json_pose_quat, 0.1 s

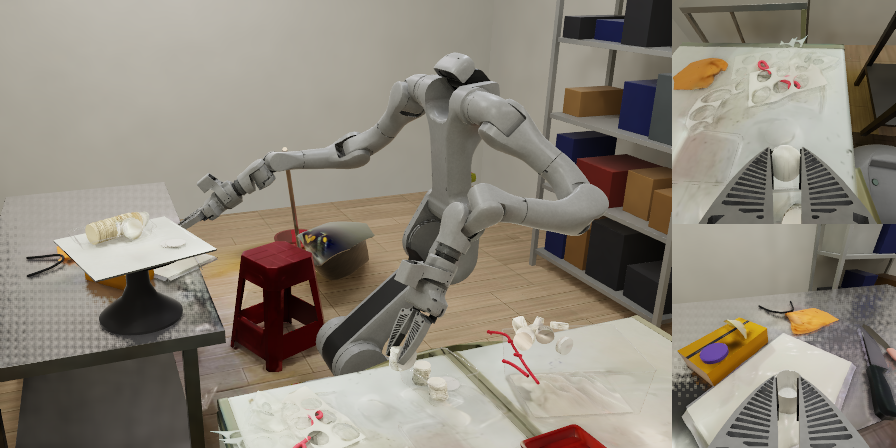R 719 -506 113, 79 -25 -56, -30 -95 1, 25. L 367 469 107, 53 16 -83, 16 -98 -9, 36. Camera 956 1687 911, -32 -88 -34, -94 34 0
{"right": {"position": [0.719, -0.506, 0.113], "rotation": [0.075, 0.873, -0.133, 0.464], "gripper": 0.025}, "left": {"position": [0.367, 0.469, 0.107], "rotation": [0.066, -0.955, -0.063, -0.284], "gripper": 0.036}}

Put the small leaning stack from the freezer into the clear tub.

{"right": {"gripper": 0.027}, "left": {"position": [0.335, 0.466, 0.102], "rotation": [0.054, -0.957, -0.038, -0.281], "gripper": 0.026}}
